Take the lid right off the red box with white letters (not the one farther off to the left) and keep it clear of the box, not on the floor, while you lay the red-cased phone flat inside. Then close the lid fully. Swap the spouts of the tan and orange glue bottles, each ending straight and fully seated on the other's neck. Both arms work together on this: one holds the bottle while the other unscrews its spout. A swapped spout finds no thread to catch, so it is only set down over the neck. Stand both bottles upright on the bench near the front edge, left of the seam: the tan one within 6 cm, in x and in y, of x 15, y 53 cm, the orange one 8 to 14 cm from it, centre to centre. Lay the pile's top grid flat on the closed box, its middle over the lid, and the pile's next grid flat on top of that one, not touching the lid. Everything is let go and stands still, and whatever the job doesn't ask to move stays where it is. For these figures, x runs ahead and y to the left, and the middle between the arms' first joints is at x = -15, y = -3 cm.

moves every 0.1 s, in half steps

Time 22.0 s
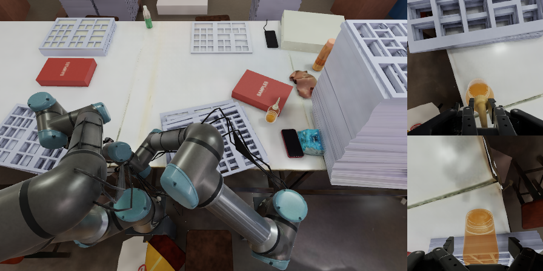C559 R363730365430564531459499409087 L360718366500600500535500594026

R489510504
R491510505
R491510505
R491508505
R494508504
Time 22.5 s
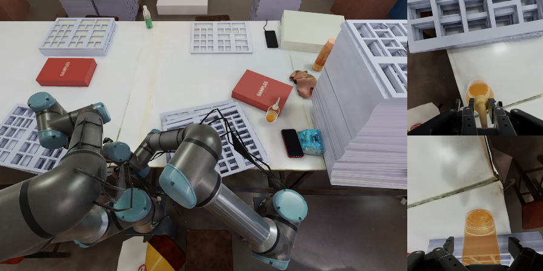C559 R361731366430564531459499409087 L360718366500600500535500594026

R494508504
R495506502
R495506502
R495506502
R497506503
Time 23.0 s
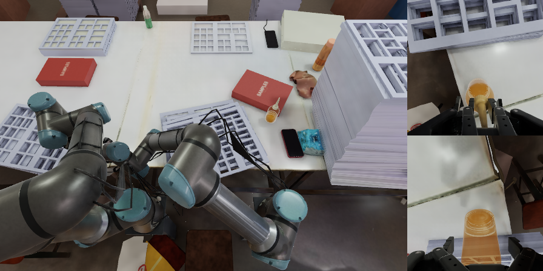C559 R360732366430564531459499409087 L360718366500600500535500594026

R497506503
R497506503
R495506502
R497506503
R497504503
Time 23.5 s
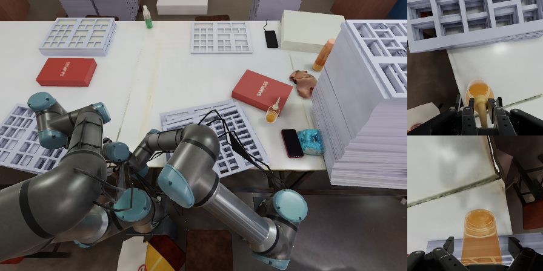C559 R359733366430564531459499409087 L360718366500600500535500594026

R497504503
R497504501501500498460
R499504502501500498460
R499502502501500498460
hold
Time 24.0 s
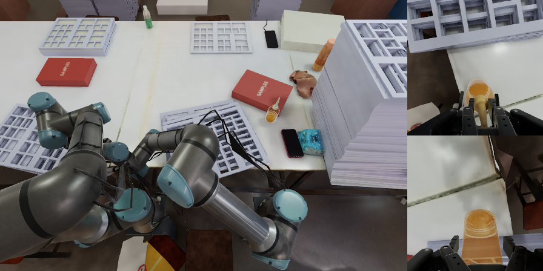C559 R359733367430564531459500409067 L360718366500600500535500594026

R500502500500500500460
R500502500500500500460
R500502500500500500460
R500502500500500500460
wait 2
L500500500500484500490
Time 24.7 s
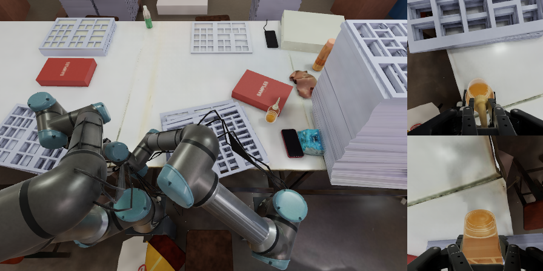C559 R359733367430564532459500409059 L360718366500600500535500594026

L501498498500466500490
L501498498500450500490
L500498500500440500490
L500498500500434500490
L500498500500432500490
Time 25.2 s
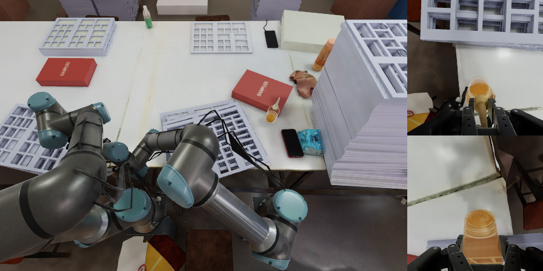C559 R359733367430564532459500409059 L360717366500600500511500599026

L500500500500430500490
L500500500500430500490
L500500500500428500490
L500500500500428500490
L500498500500428500490
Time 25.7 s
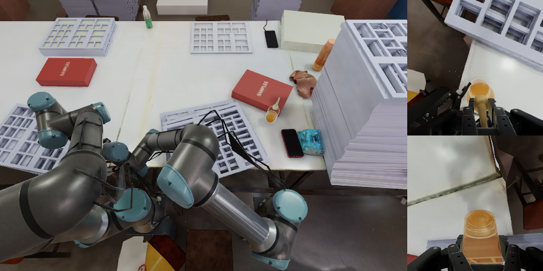C559 R359733367430564532459500409059 L360717366500600500478500598026

L500498500500428500490
L500496500500430500490
L500496500500430500490
L500496500500430500490
L500496500500430500490
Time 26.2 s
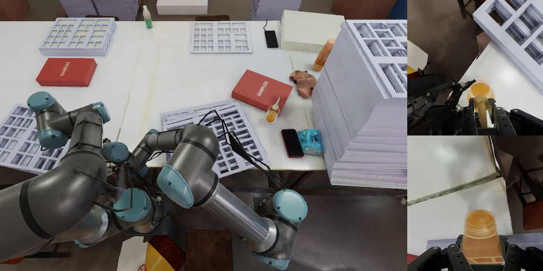C559 R359733367430564532459500409059 L360717366500600500441500581026

R502504501 L500494500500428500490
R502504501 L500494500500428500490
R502504501 L500494500500428500490
L500496500500428500490
L500496500500430500490
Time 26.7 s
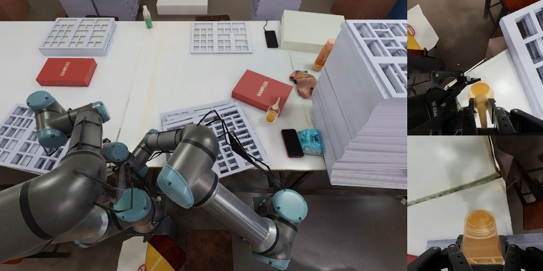C559 R359733367430564531459500409059 L360716366500600500416500554026

L500496500500430500490
L500496500500430500490
L500496500500428500490
L500496500500428500490
L500496500500428500490
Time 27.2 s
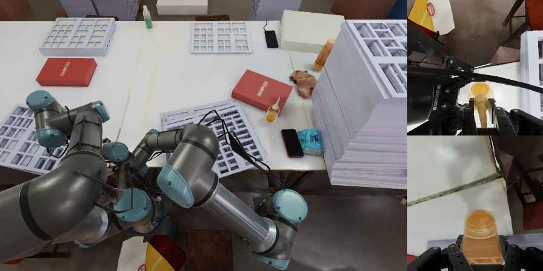C559 R359733367430564531459500409059 L360716366500600500402500520026

L500494500500428500490
L500494500500430500490
L498494499500430500490
L498494499500430500490
L498494499500428500490
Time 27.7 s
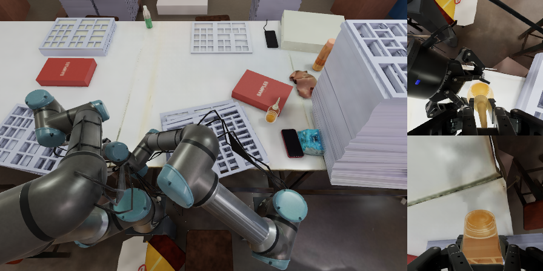C559 R359733367430564531459500409059 L360715367500600500401500483026

L499496497500428500490
L501486498500446500490
L501478498500462500490
L500470500500478500490
L500466500500490500490
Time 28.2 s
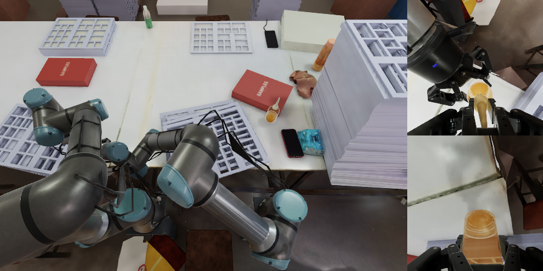C559 R359733367430564531459500409059 L360712366500600500409500458026

L500472500
L500482500
L500490500
L500494500
hold
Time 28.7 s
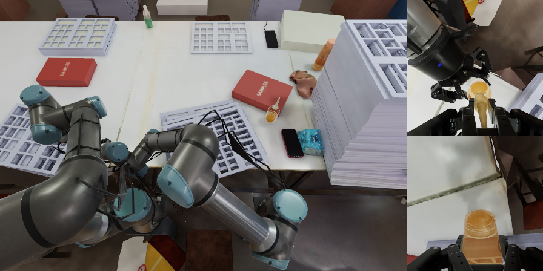C559 R359733367430564531459500409059 L360710366500600500410500457026

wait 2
L498502504500502500490
L496504520500512500490
L492508544500526500490
L487512575500542500490
L483520604500560500490
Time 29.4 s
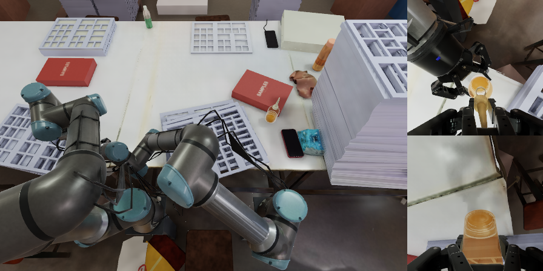C559 R359733367430564532459500409059 L359710371500600500406500465026

L482528632500574500490
L482538653500588500490
L485550670500598500490
L489562682500604500490
L493574687500606500490
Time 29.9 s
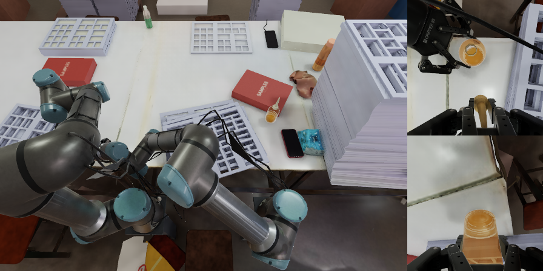C559 R359733367430564532459500409059 L357715393500600500400500510026

L499582685500606500490
L504588676500602500490
L509588661500594500490
L513584641500584500490
L514572615500570500490
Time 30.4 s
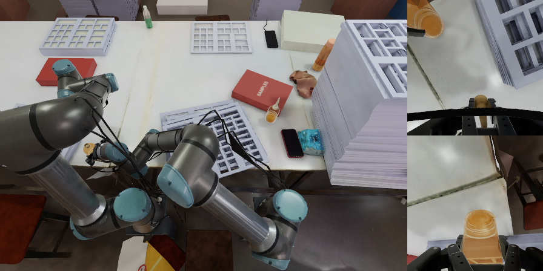C559 R359733367430564532459500409059 L357726417500600500416500554026

L511556585500552500490
L509538554500534500490
L506524531498520499490
L504514517498510499490
L503508508
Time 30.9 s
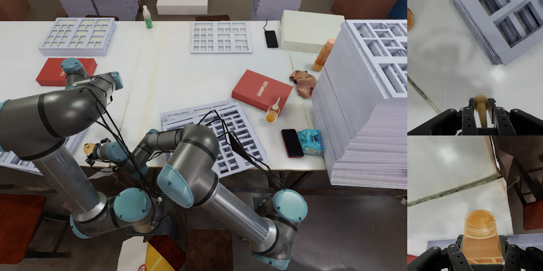C559 R359733367430564532459500409059 L358733427500600500429500571026

L501506503
L502504501
L502504501
hold
hold
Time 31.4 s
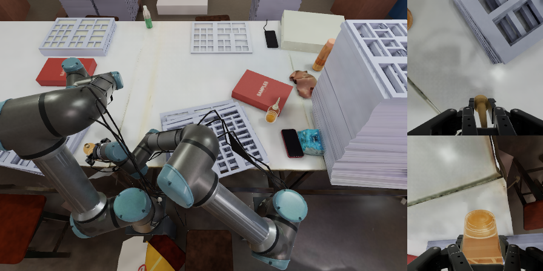C559 R359733367430564532459500409059 L358733427500600500430501571026

hold
hold
hold
R501502498500500500528 L498508499502516501490
R501500498500500500528 L498516499502532501490
R501500498500500500528 L498524499502548501490
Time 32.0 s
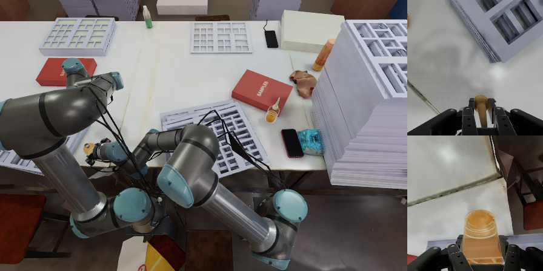C559 R359734367430564531459500409061 L358734428500600500434500575026

R501500498500500500528 L499532497500558500490
R501498498500500500524 L499534497500564500490
R501496498500500500509 L499536497500568500490
R507488494 L499538497500568500490
R515480491 L499538497500568500490
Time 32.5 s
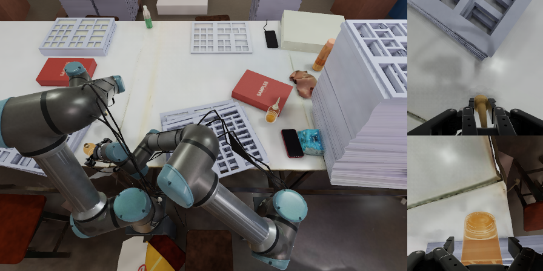C559 R359734367431565531459500409087 L358738428500600500458500591026

R523472488 L499534497500552500490
R528468486 L501528498500536500490
R530466487 L499522497500520500490
R531464485 L499516497500510500490
R532464486 L499510497500504500522
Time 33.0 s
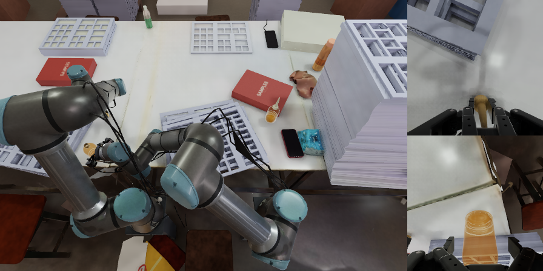C559 R363731365431565531459500409087 L358742428500600500479500598026

R532464486 L499506497498502499522
R530462487 L499504497498502499522
R527460488 L499504497498500499522
R522458490 L498490499500518500520
R518454493 L498478499500534500500
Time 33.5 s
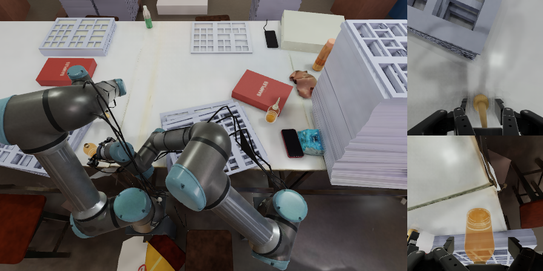C559 R368725363431565531459500409087 L358743427500600500482500598048

R513452495 L498466499500548500500
R508450497 L499454502502558501500
R503462497 L499452502502560501500
R501472498 L499454502502560501500
R500484500 L500458500500552500500
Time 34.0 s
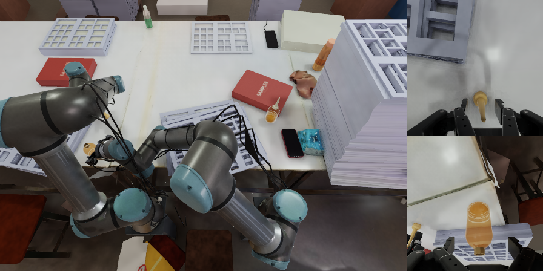C559 R369719362431565531459500409087 L358738427500600500507500600048

R500490500 L500462500500548500500
R500492500 L500466500500544500500
R500494500 L499468502502540501500
R500496500 L499470502502536501500
L499472502502532501500
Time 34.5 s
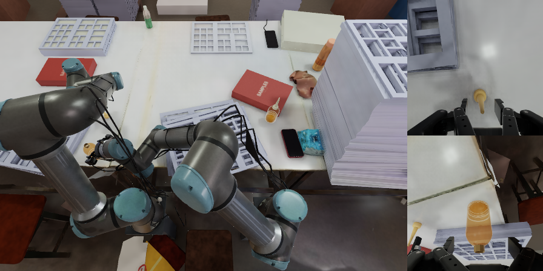C559 R369718362431565531459500409087 L358734427501600500530500595048

L499474502500528500500
L500476500500526500500
L500478500499524502500
L500480500502522501500
L500482500502520501500
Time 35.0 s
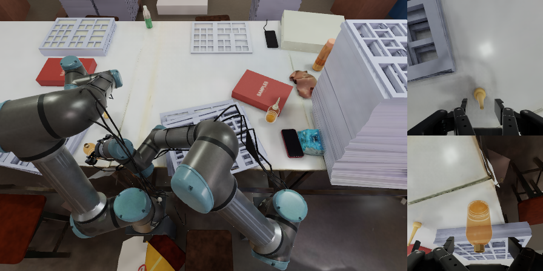C559 R369718362431565531459500409087 L358730427500600500545500590048

L499484502502518501500
L499486502500516500500
L499486502500514500500
L499488502500512500500
L500488500500512500500
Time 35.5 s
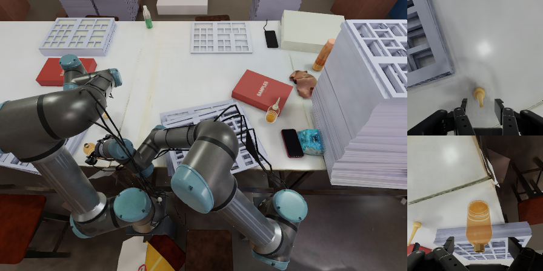C559 R369718362431565531459500409087 L358729427500600500551500586048

L500488500502512501500
L500488500502512501500
L500486500502512501500
L500488500500512500500
L500488500500512500500
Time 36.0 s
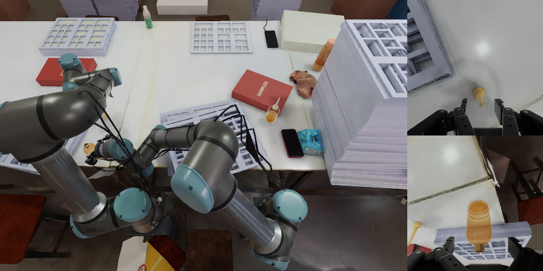C559 R369718362431565531459500409087 L358728427500600500557500582048

L500488500500512500500
L499488502500512500500
L499488502502510501500
L500490500502508501500
L500492500
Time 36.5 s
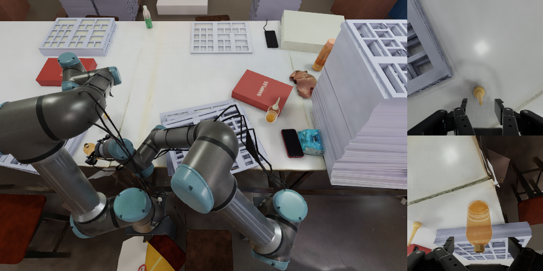C559 R369718362431565531459500409087 L358726427500600500562500579048

L500494500
L500496500
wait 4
L499498497
L498494495500506500500
L497488488500514500500
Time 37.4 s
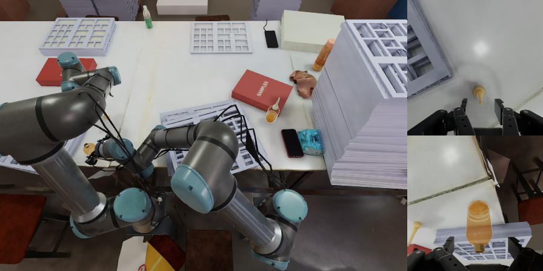C559 R369718362431565531459500409087 L358725427500600500563500578048

L494482478498524499500
L491474466498534499500
L489466456498542499500
L488458447500552500500
L488452438500560500500
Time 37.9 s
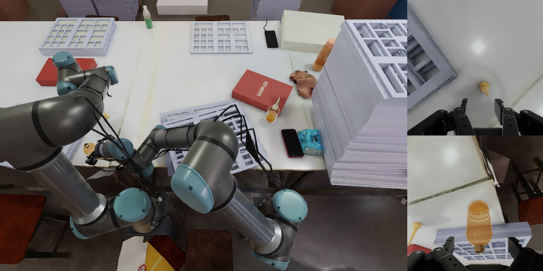C559 R369718362431565531459500409087 L357722423500600500574500567048

L486448431500566500500
L488446423500572500500
L487444418500576500500
L487444414500580500500
L489444410500582500500
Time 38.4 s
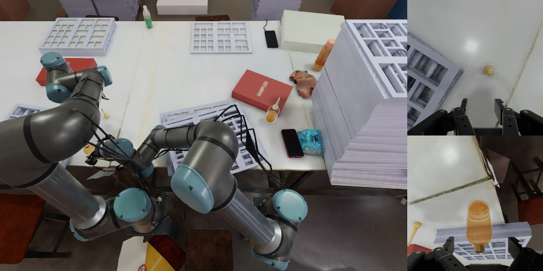C559 R369718362431565531459500409087 L355713411500600500595500532048

L491446409500584500500
L494448408500584500500
L496450409500582500500
L497454411500578500500
L500456415498574499500
